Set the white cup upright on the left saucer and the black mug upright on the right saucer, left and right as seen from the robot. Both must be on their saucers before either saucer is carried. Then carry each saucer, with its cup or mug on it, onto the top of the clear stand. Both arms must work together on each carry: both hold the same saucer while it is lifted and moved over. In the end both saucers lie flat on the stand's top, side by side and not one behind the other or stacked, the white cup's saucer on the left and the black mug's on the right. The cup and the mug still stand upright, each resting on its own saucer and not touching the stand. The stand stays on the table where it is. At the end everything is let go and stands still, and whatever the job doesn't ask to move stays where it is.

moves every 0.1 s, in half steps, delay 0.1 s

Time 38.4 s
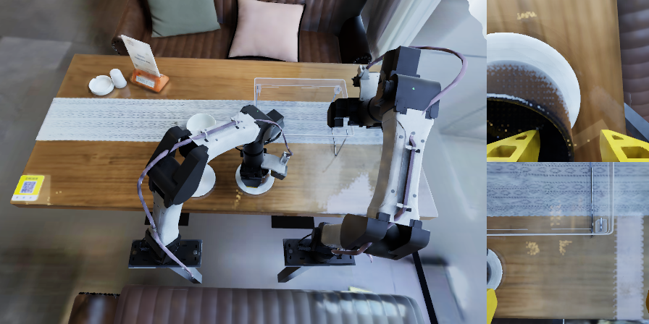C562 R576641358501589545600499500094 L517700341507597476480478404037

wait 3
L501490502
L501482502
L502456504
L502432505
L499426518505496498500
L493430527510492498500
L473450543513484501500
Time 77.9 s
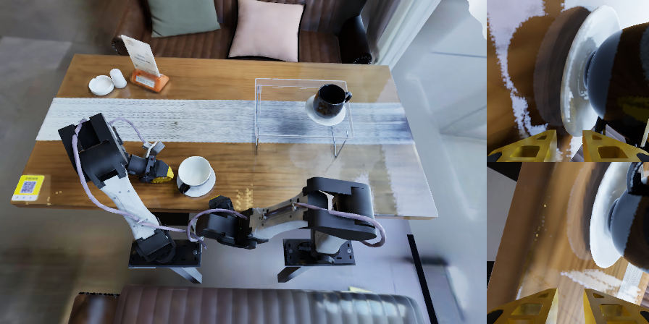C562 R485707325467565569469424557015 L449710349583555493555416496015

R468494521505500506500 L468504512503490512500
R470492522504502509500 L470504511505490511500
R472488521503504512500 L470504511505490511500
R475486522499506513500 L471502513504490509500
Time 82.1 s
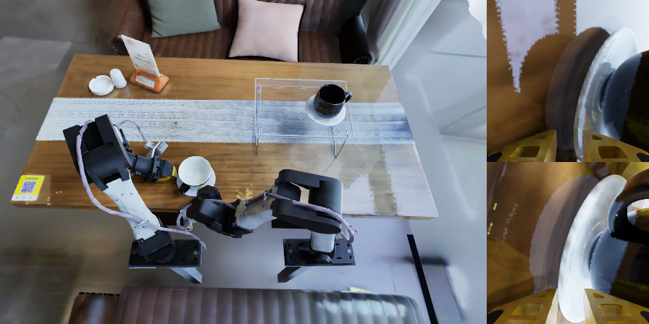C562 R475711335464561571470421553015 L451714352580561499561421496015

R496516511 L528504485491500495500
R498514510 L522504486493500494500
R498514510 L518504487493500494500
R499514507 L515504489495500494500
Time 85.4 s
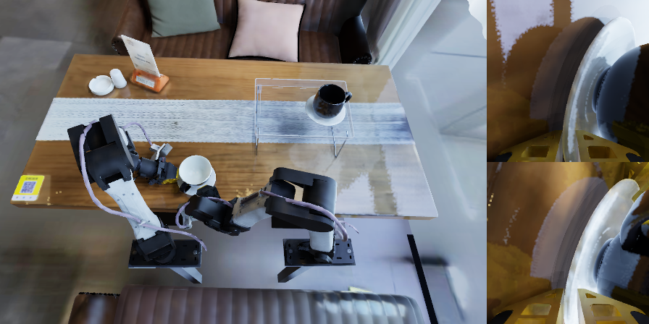C562 R475713337465562570468422553007 L455715351581559498559419498006

R511430515501498502494 L513432514502498499495
R517414528 L516412526507496501495
R523400540506498504494 L521396541511496504495
R526396548508496503494 L525392546512496503495
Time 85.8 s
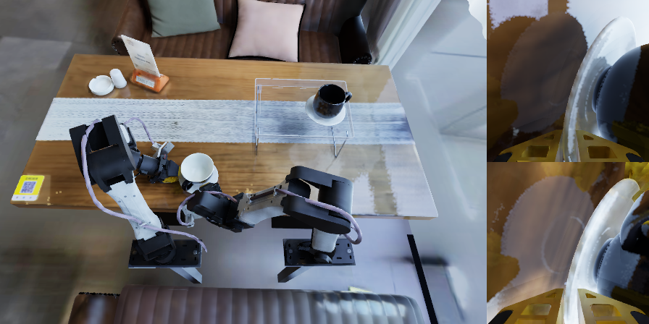C562 R478707337465565568467424556007 L458709350581558495558419503006

R529398549508496503494 L529394550512496503495
R531400550510496502494 L531396550514494502495
R536400550510496502494 L536396550514494502495
R537400549510496502494 L537396549514494502495
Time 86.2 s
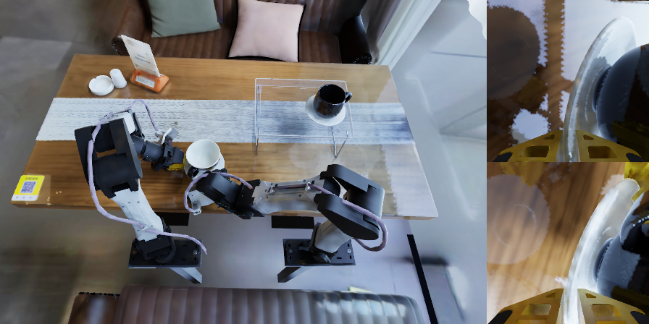C562 R483695343464565567466424556007 L463698356581558496558419504006

R540400550511496504494 L541396552514496502495
R541400552511494504494 L541396552514496502495
R543402551511494504494 L544398553516496502495
R545402550512494503494 L545398552516494502495
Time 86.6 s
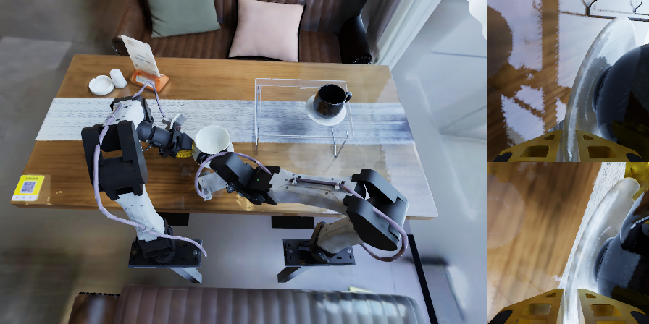C562 R491686350464566566466425557007 L471688363581558496558419506006

R549404550513494505494 L549400550517494503495
R552406551513494505494 L552400551519494503495
R554408552513494505494 L557404553519494503495
R556410551515494504494 L559406552518496501495
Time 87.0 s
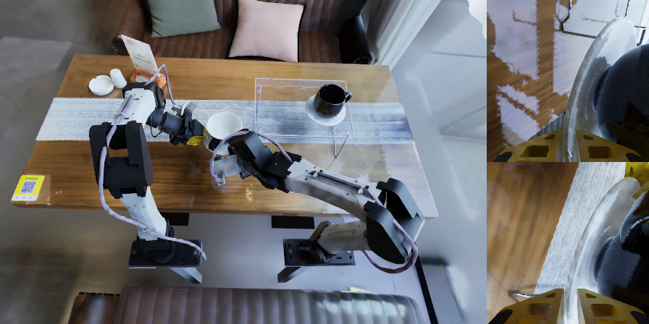C562 R500678357463567565466426557007 L480680369581559497559419508006

R558414551515494504494 L561412553518496501495
R560420550515494504494 L565420552515498500495
R564432550512494503494 L570432552513498501495
R568438548512494503494 L571440551513500499495
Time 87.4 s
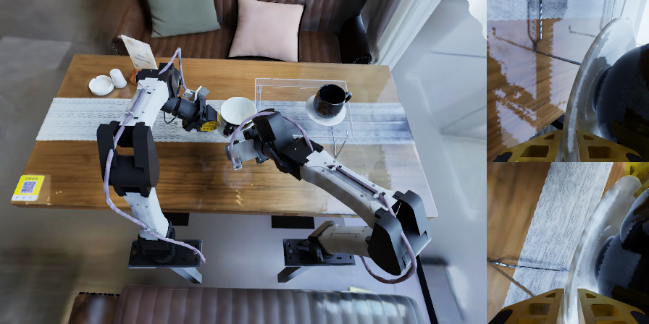C562 R511671365462566565466425557007 L490673377580560499560420508006

R567444546512494503494 L573446550514500498495
R569446546514494502494 L573448550514500498495
R569452546514494502494 L575454549515500500495
R567456546514494502494 L573460550517500499495
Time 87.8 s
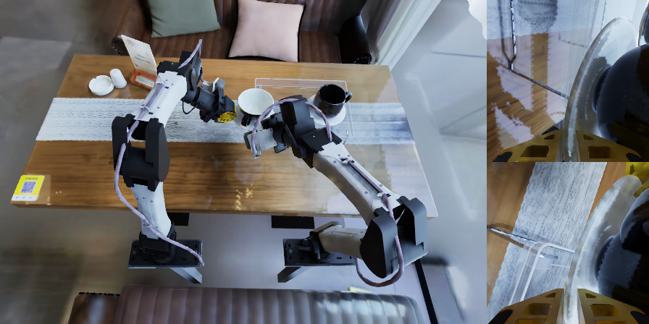C562 R524669372462567564466426558007 L503671384580560499560421509006

R566466545514492502494 L572470548516500497495
R564472544514492502494 L570476547515500500495
R540466530515494504494 L546472534515500500495
R533468529517494503494 L539472533517500499495
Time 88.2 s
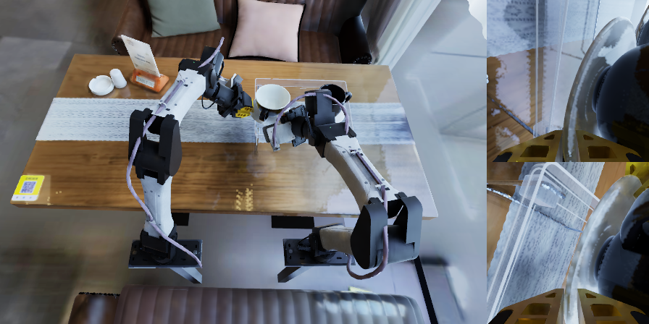C562 R536671378462568563466426559007 L516674390580560499560421510006

R530468528520494504494 L536472532520500500495
R534474531517496503494 L540478535518502501495
R525482522514496507494 L530484528515502504495
R515486518515496509494 L521488523515502504495
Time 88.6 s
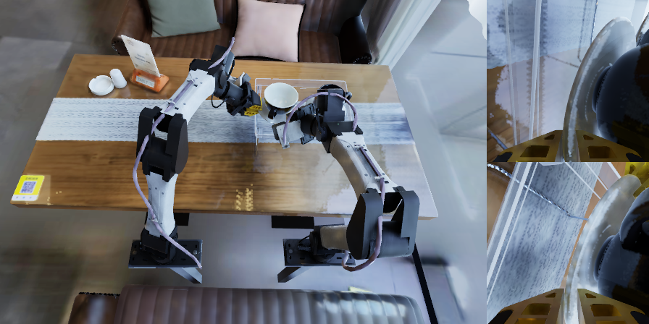C562 R542673381461567563467425558007 L522675393579561500561421510006

R508486514517496508494 L515486519518502505495
R507484510514496507494 L512486517515502504495
R503484507513496505494 L508488514515504504495
R502488505511498506495 L508492512514504502495
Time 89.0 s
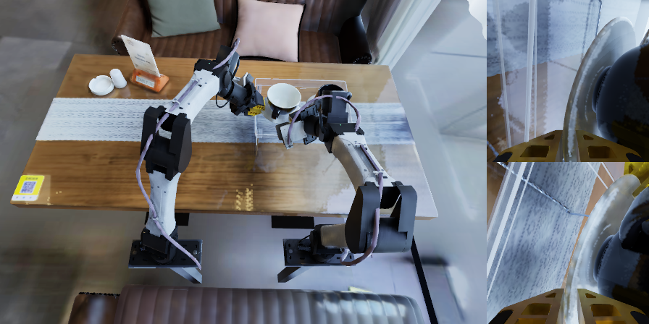C562 R544675382458564564469424557007 L523677394578563501563423509006

R500494504511498506495 L508498512514504502495
R499494503509498505495 L507498510512504503495
R497496499506498504495 L504502505510504502495
R497496497505498502495 L504504505508504503495
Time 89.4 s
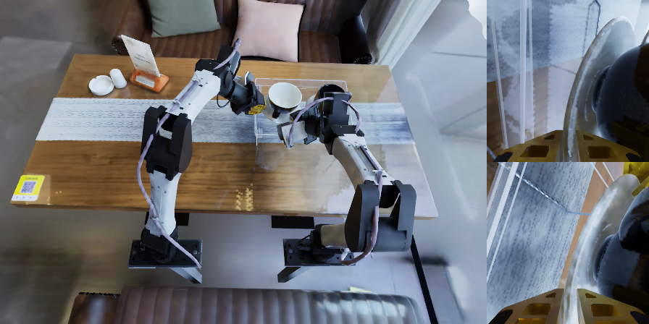C562 R545676383458562566470422554007 L524677395577563503563423508006

R497496497505498502495 L502504504508504503495
R497496497505498502495 L502504504508504503495
R497496497505498502495 L502504504508504503495
R496496495 L503504503508504503495
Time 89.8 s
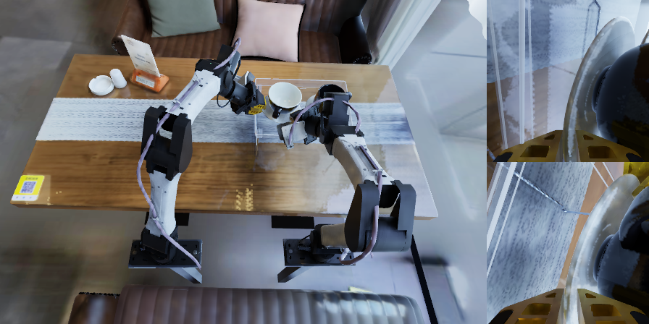C562 R545676384457562566470421554007 L524677395577563503563423507006

R496496495 L503504503508506503495
R496496495 L503504501505504502495
R498494495 L501504502505504502495
R498494495 L503504501505504502495
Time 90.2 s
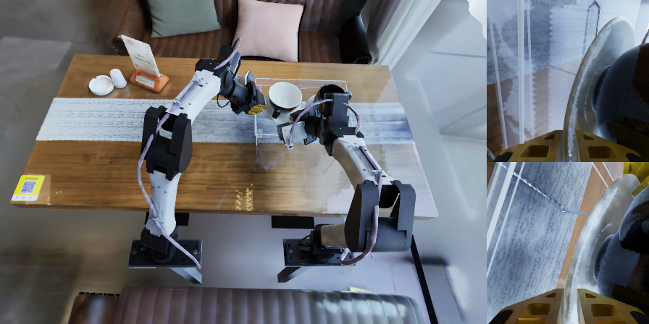C562 R545676384457561567471420553007 L524677396577563504563423506006

R498494495 L503504501505504502495
R496494495 L503504501505504502495
R497494497 L501504502
R497494497 L501504502
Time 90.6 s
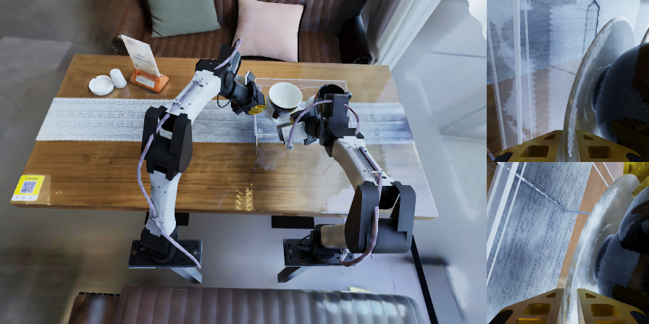C562 R545676384458560567471420553007 L524677395577563503563423506006

R495494498
R495494498
R496494500
R496494500501496502514 L499502503503502501514
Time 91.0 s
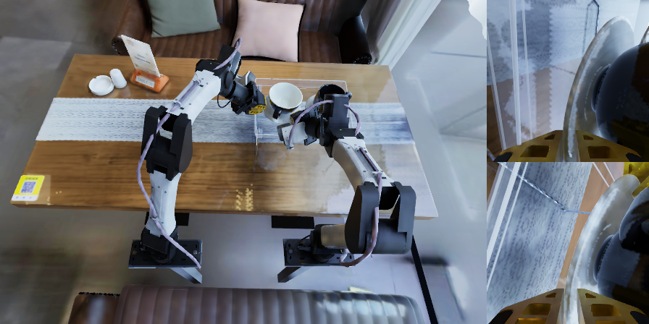C562 R545676383458560567471420553007 L524677395577563503563422505006

R497492499501496502510 L499500503501502502510
R497490499501498502506 L497500503498498501506
R503494501 L491502504492492501500
R504492500 L488498503487490499500
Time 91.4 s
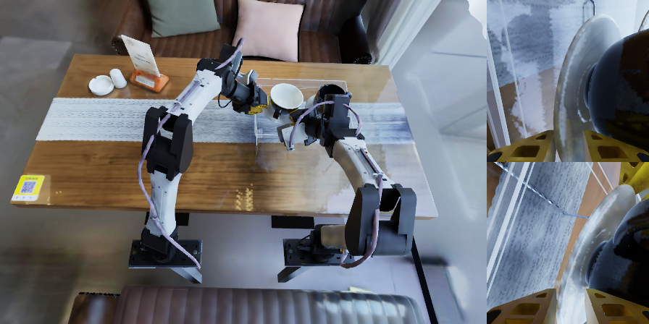C562 R545675382456560567469420551017 L525676395577563503563423496015

R508490499 L484494503487488499500
R513486494 L475488503487488499500
R517482490 L469482503486488498500
R524468485 L458466504486486498500
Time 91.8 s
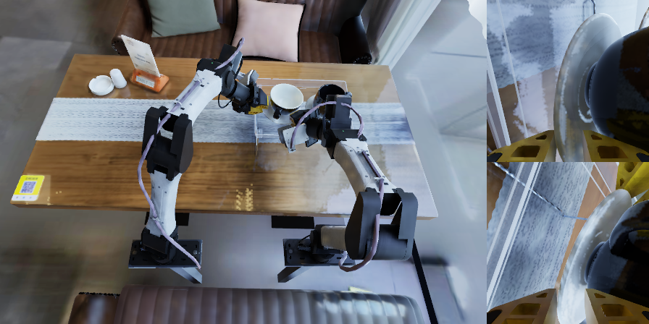C562 R545674380455560566469420551016 L525676395577564503564423494015

R527460481 L449450503486484498500
R528448474500508500500 L440430499489484494500
R528438470504508500500 L437410498494484492500
R529438463504512500534 L442396489500486489535
